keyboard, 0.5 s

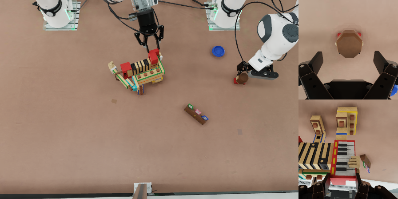R 31 818 528, 24 71 -66, 94 0 35, 50. L 538 956 466, 1 100 0, -99 1 13, 88. Camera 1050, 1 95 32, 100 -2 0

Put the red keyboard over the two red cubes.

R> d1 f7 s1 x41
